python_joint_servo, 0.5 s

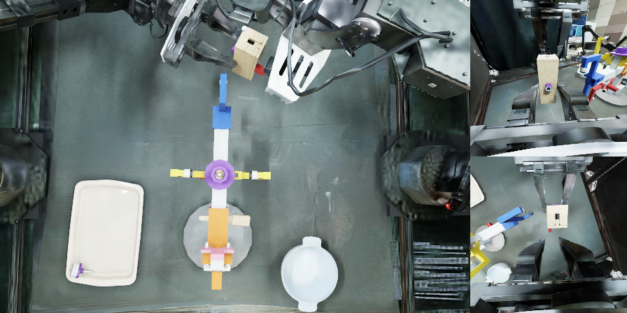R joints -26 0 0 -1 73 3, 176 -92 232, 13 24 -96, 89 -45 1, 29. L joints 47 31 6 80 -77 -50, 219 -33 175, -46 -89 -2, -89 46 0, 37. Camera -3 -2 699, 7 -5 -100, 0 -100 5
right.servo_j([-0.445, 0.001, 0.002, -0.012, 1.281, 0.046])
right.gripper.move(0.029)
left.servo_j([0.814, 0.543, 0.111, 1.399, -1.344, -0.880])
left.gripper.move(0.037)

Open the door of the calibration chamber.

right.servo_j([-0.443, 0.021, 0.021, -0.010, 1.241, 0.044])
right.gripper.move(0.028)
left.servo_j([0.811, 0.552, 0.109, 1.397, -1.350, -0.879])
left.gripper.move(0.000)
